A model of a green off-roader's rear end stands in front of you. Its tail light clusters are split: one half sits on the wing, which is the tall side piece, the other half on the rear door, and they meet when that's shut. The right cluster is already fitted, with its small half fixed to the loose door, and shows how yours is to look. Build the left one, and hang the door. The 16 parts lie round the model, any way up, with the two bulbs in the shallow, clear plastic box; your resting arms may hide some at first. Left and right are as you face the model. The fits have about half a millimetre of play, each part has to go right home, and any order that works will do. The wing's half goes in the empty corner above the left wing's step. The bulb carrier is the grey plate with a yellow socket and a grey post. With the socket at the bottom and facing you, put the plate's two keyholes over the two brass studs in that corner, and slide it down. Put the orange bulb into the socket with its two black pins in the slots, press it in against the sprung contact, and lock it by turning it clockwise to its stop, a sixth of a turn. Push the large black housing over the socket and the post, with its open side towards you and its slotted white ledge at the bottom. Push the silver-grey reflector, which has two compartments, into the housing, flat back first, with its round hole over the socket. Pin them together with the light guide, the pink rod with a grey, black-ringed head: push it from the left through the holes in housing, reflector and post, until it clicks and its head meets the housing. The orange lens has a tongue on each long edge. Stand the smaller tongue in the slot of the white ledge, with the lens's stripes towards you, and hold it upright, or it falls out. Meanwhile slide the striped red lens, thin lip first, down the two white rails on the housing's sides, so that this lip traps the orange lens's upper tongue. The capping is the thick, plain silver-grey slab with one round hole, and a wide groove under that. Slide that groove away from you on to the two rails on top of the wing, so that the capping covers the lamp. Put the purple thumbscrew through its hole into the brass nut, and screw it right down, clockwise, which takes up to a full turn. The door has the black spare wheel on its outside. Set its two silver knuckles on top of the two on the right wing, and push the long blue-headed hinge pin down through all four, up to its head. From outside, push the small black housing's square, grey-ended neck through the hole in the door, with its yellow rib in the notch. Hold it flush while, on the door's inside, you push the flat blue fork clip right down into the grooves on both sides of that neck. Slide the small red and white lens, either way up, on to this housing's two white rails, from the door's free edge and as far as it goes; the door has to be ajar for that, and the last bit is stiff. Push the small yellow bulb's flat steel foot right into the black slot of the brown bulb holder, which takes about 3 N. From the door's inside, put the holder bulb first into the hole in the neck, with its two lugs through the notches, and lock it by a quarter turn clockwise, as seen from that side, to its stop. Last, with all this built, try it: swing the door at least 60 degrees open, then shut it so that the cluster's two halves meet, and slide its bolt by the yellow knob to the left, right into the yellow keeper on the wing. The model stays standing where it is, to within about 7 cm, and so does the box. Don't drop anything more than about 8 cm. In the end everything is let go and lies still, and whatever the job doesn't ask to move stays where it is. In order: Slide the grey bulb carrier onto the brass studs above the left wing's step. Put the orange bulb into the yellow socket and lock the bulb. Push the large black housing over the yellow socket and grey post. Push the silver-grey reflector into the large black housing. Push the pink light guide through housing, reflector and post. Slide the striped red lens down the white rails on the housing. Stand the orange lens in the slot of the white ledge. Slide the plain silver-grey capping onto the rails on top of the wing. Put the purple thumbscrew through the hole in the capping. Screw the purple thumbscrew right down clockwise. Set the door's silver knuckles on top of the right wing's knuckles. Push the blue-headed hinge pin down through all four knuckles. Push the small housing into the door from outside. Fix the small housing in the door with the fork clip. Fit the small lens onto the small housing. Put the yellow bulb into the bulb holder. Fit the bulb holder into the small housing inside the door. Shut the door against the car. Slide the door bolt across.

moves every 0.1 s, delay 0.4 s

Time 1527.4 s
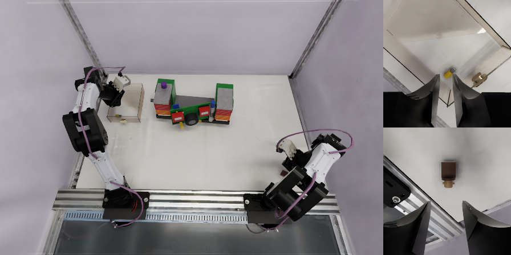C560 R612722320479596517554498584047 L410715405535584542563512424019

L490510489490526515500
L491511487489526513500
L492511486488525512500
L493511486487523509500
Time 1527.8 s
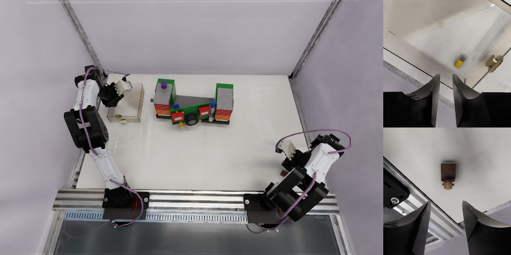C560 R612723321479596517554497584047 L404716405529590532543518411019

L495511485487521508500
L497511485487519505500
L499511484487517504500
L501510485487514502500
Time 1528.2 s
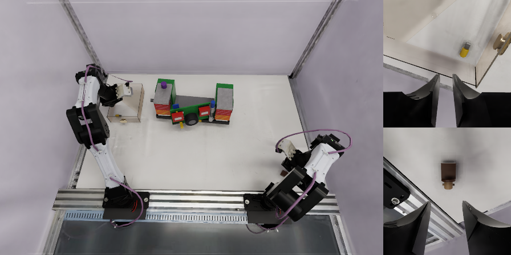C560 R612723320479596517555497584047 L399717405522595520519516403019

L502510485487511501500
L503510485487508500500
L504510484488506499500
L504508485490503499500
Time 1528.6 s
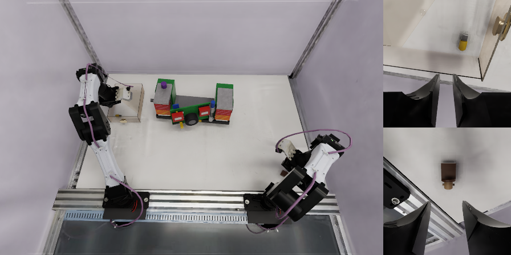C560 R612723320479596517555497584047 L397719406519598510501510400019

L504506485492502499500
L504504487493501499500
L504503489494501499500
L504503490495501499500
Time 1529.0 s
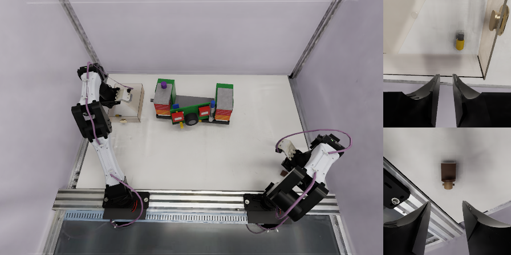C560 R612723320479596517555497584047 L396721406518598502493503400019

L504504490495500499500
L504504491495500499500
L503504493496500499500
L501503495
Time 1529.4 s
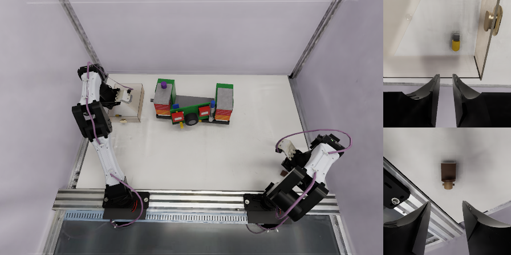C560 R612723320479596517555497584047 L396721405518598499492500400019

L500502497
hold
hold
hold
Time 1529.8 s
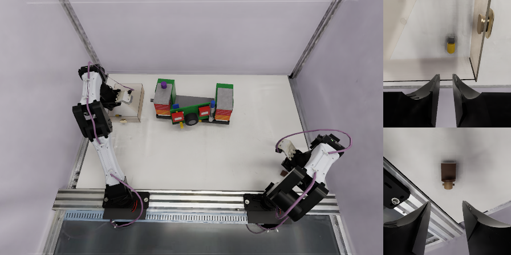C560 R612723320479596517555497584047 L397721403519598495491497400019

R498513502 L500510499501501499500
R497523504 L501520498500502498500
R497527505 L501523498501502497500
R501524508 L502519503503502498500
R505520510503501497500 L502515508505501498500
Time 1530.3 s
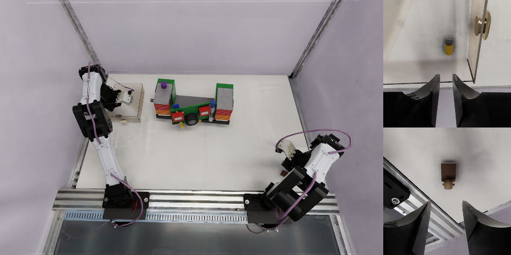C560 R612723320479596516555498584047 L397722402519598494491496400019

R505519509503501498500 L504513509506501498500
R504516508502501498500 L503510509506500499500
R504513508 L503509508505500498500
R503511508 L503505509505500498500
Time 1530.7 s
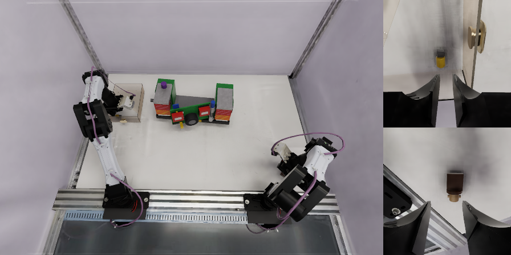C560 R609731320478596515554500584047 L398730400521597489490491401019

R503511506 L504506508505500498500
R503508505 L504506506504500498500
R503508505 L504508506504500498500
R502509505 L505511506504500498500
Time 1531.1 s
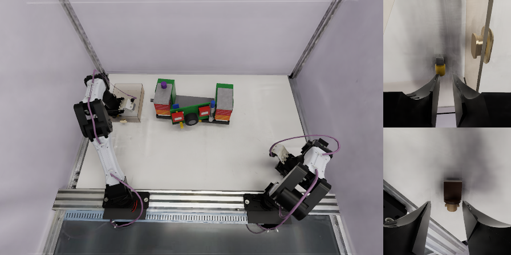C560 R609735321478596515554499584047 L398734400521597490489492401019

R502508504 L505511506503500498500
R501506503 L505511506503500498500
R502503503 L505511506503500498500
R502502503 L505511506503500498500
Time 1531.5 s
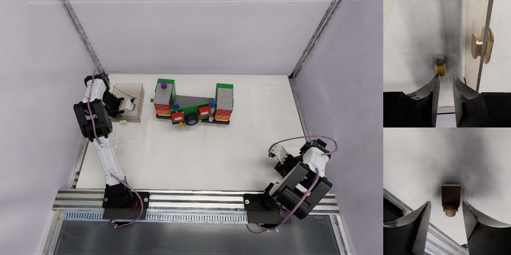C560 R609737321479596516554498584047 L398734400520597491489493401019

R502502503 L505511506503500498500
R502501503 L505511506502500498500
R501501502 L505511506502500498500
L505511507502500498500
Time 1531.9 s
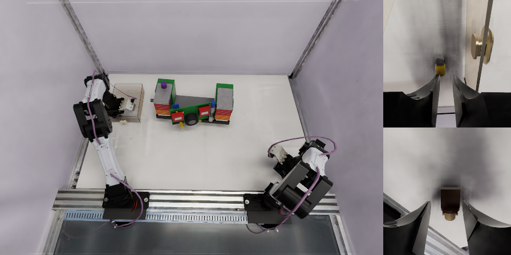C560 R609739322479596516554498584047 L398734400520598491490493401019

L505511506502500498500
L505511506502500498500
L505511506502500498500
L505511506502500498500
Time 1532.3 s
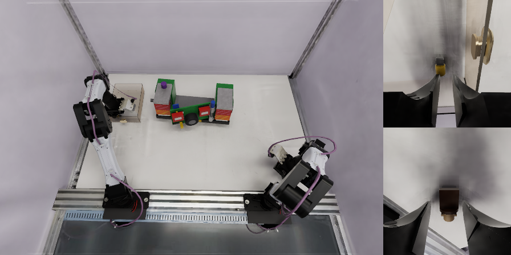C560 R610739322479596516555498584047 L398734400520598492490494401019

L505511506502500498500
L505511506502500498500
R500500500500500500460 L503505505502500498500
R500500500500500500460 L501501504502500498500
R500500500500500500463 L500498503502500498500
R500500500500500500476 L499496503502500498500
R500500500500500500476 L498493503503500498500
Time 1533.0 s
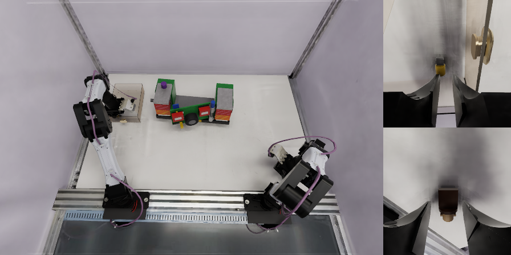C560 R610739322480596517555497584042 L398734400520598492490494401019

R500500500500500500476 L499493504503500498500
L501494504503500498500
L502493507503500498507
L503493509503501498507
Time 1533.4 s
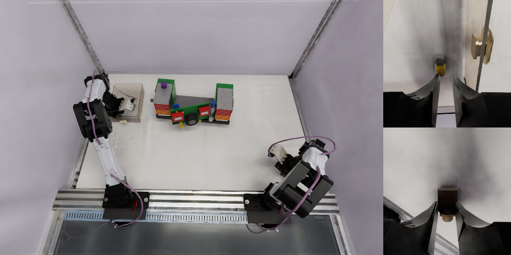C560 R610739322480596517555497584025 L398734400520598492489494401019

L503493510503501498506
L503495509502500498500
L503498506
L503500504
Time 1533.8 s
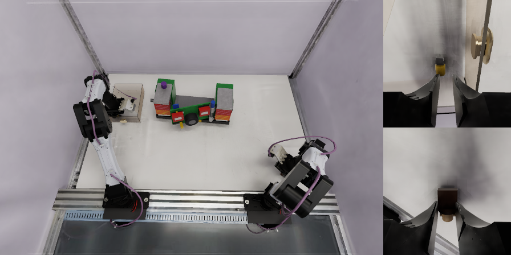C560 R610739322480596517555497584025 L398734400520598492489494401022

L503499504
L503498503
L503498504502500497500
L503498503502500497500
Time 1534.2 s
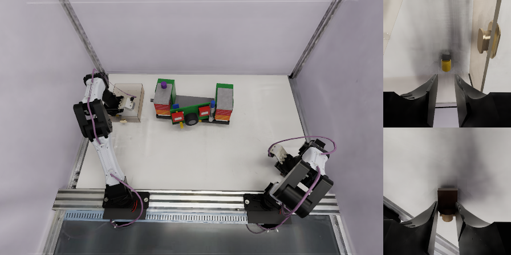C560 R610739322480596517555497584025 L397732402520598493489495401025

L503498503
L503498503
L502498503
L501498503
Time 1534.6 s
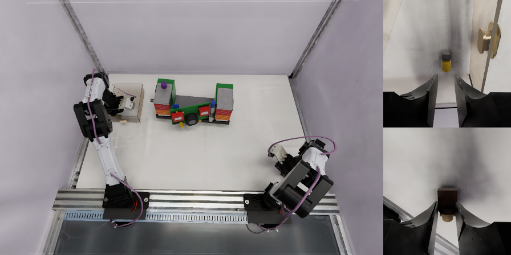C560 R610739322480596517555497584025 L397732402520598493489495401025

L501498502
L500499502
hold
hold
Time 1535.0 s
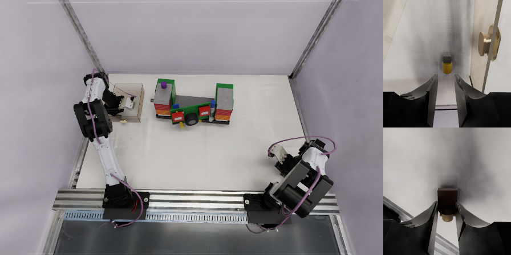C560 R610739322480596517555497584025 L398732402522597494489496401025

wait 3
L500504499
L500507499
L500509499
L501512499
L501514497
L502515496
L501514496
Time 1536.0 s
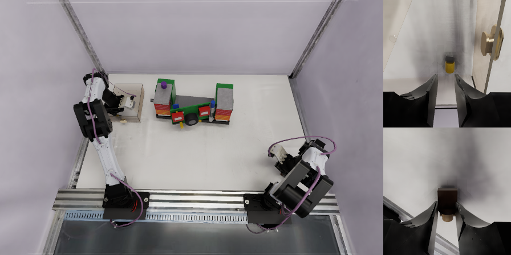C560 R610739322480596517555497584025 L399732403522597495489497401025

L501513496
L500509497
L500507497
L500505498
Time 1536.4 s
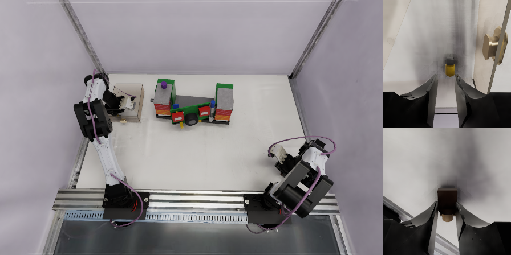C560 R610739322480596517555497584025 L399734403522597495489497401025

L500505497
L501505497
L501504497
L500502499
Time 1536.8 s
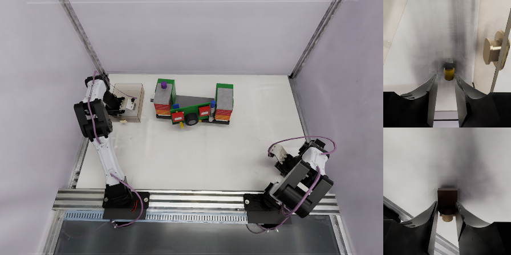C560 R610739322480596517555497584025 L399736403522597495489497401025

hold
hold
hold
L499499500500500500474
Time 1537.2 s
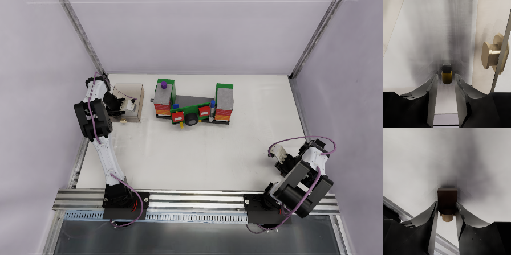C560 R610739322480596517555497584025 L399737402523597494489497401025

L500499501500500500474
L500499500500500500483
L500499500500500500488
L500499500500500500488
L500499500500500500488
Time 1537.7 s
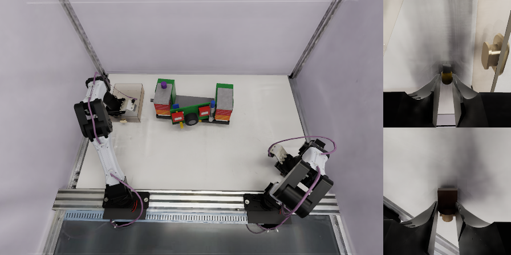C560 R610739322480596517555497584025 L399737402523597494489497401013

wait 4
R500493502501502500490
R500486503502504499490
R497479508505510497490 L500484502503500501490
R496473514508515495490 L500469505506499501490
R497475513508514496490 L500469505506499501490
R498479513508516498490 L503455507510498501490
R497484512508517499490 L506444509512497501490
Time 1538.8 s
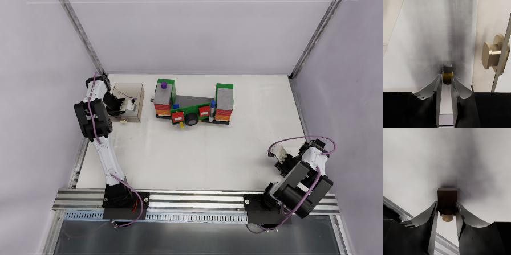C560 R609739322480596517556497583025 L399737402523597494489497401013

R496485514509517499490 L509438509514496501490
R495484517512517499490 L516437508514494499490
R495486518513518500490 L522439508514493498490
R494489518513519501490 L525443508513492496490
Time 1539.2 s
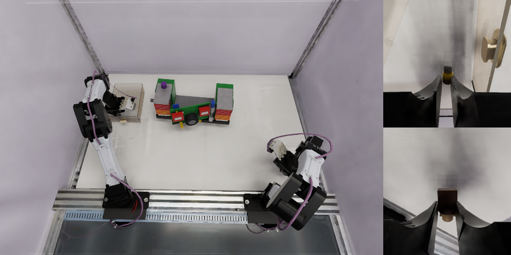C560 R607734325486596525565490575025 L399733403522598497489500401013

R492491519513518503490 L530446507512490494490
R491493518514518504490 L533448507512489492490
R491492519514517504490 L534449507512488491490
R490492521515517505490 L539450507511487488490
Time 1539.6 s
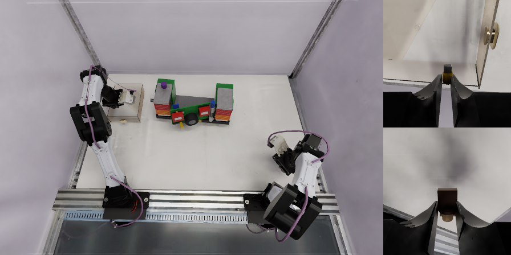C560 R605730329493593536576482563025 L403717405521597511494512401013

R490490523516516506490 L541452508511487487490
R491490523516516507490 L543454508511487485490
R491489525517515507490 L545457507509487484490
R490488527517514508490 L547457508509487483490
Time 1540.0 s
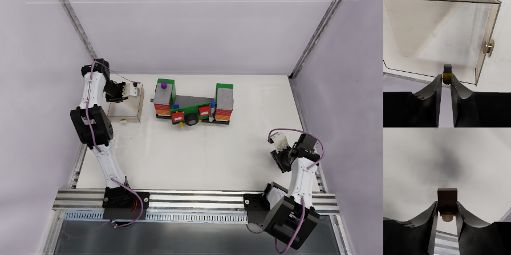C560 R602728332496590544584479551025 L411708405525595518502518402013

R489487528517513509490 L546459508508487483490
R489485529518513510490 L548461507507487481490
R488484529518513511490 L549461506506488481490
R488483529518512511490 L547461505506489481490
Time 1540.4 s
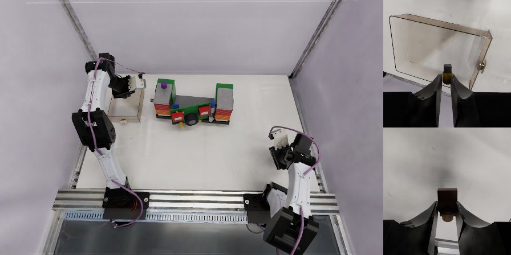C560 R598727336498584554591479537025 L423700405533591525515521403013

R487481530518512512490 L549461504505489480490
R486480531519511513490 L550460502504490479490
R486479531519510513490 L548461502504491480490
R485477530519510513490 L549461499503492479490
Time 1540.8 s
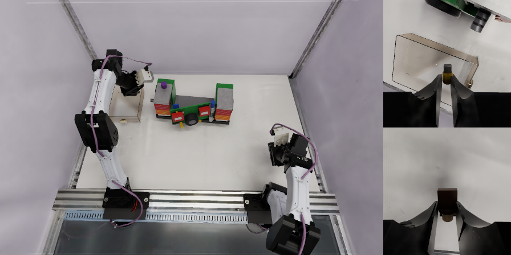C560 R594725341497578563596484524026 L436695405542586529528518406013

R484475531519509514490 L550461498502492479490
R485474530518508514490 L548461497502493479490
R485473529518508515490 L549462494500493479490
R485472529518508515490 L549464492499494478490
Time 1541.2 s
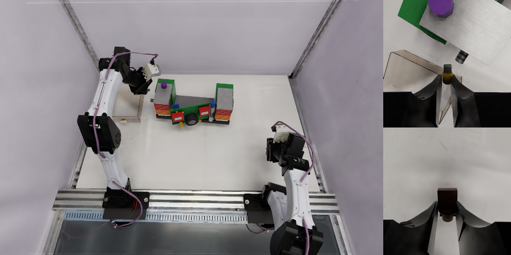C560 R589722348495569572599494512026 L452690403553579531540509409013

R484472527518507515490 L547466491498495479490
R482469527518506516490 L548468488497496479490
R483467526518507517490 L548468486496496479490
R484467525517506516490 L545470485496497480490
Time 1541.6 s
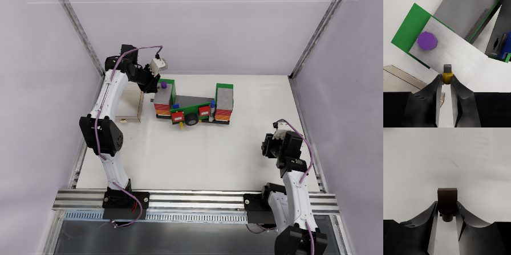C560 R583718353492561579600507505026 L465684401562571531547498412013

R483466524517506517490 L545469483495498480490
R482465524517505518490 L545468482494499479490
R483465522517505517490 L542469482494499481490
R483463521517504518490 L542469479493500481490
